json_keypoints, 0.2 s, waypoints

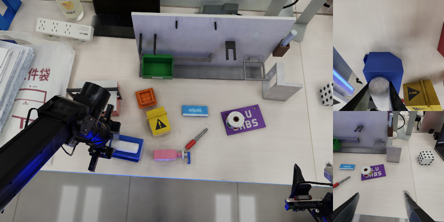R 234 -295 207, 86 7 -50, 9 -100 0, 67. L 291 153 58, -4 -25 -97, 99 -15 -1, 25. Camera 162 13 759, 31 1 -95, 5 -100 1
{"right": {"points": [130.1, -303.2, 266.8, 230.2, -251.3, 206.9, 237.6, -337.8, 207.3]}, "left": {"points": [296.7, 183.2, 174.3, 313.6, 149.6, 58.2, 269.1, 156.5, 58.4]}}

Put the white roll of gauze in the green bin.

{"right": {"points": [130.1, -303.2, 266.9, 230.1, -250.8, 207.0, 237.6, -338.2, 207.4]}, "left": {"points": [297.0, 183.4, 176.4, 309.3, 150.2, 60.4, 274.3, 155.7, 60.6]}}
